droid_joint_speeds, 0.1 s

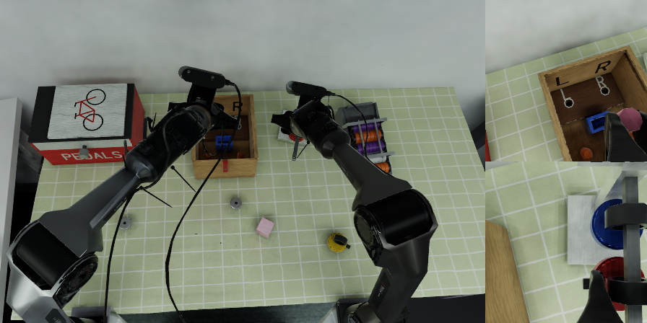R joints 18 111 -81 -21 43 46, 453 -204 113, 43 -11 -90, -26 -96 0, 40. L joints -41 107 -96 21 44 -31, 434 11 230, 63 -21 -75, -32 -95 -1, 15. Camera -1 -7 909, 41 -6 -91, -5 -100 4

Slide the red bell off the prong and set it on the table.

[0.00, -0.05, 0.00, 0.07, 0.05, -0.04, 0.81, 0.00, 0.00, 0.00, 0.00, 0.00, 0.00, 1.00]
